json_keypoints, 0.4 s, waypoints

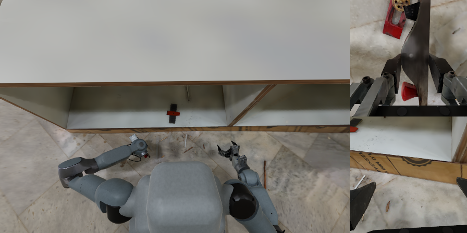R 299 -334 228, 79 21 -58, 25 -97 -2, 101. L 299 249 94, 14 10 -98, 56 -83 -1, 34. Camera 66 21 1428, 34 -2 -94, -3 -100 1
{"right": {"points": [204.5, -359.2, 296.7, 284.4, -275.1, 228.7, 314.1, -392.8, 226.5]}, "left": {"points": [282.2, 236.9, 212.0, 313.9, 226.8, 93.5, 283.8, 271.7, 94.0]}}

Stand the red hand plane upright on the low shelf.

{"left": {"points": [332.2, 220.2, 300.4, 352.3, 254.1, 186.6, 344.8, 271.8, 192.3]}}
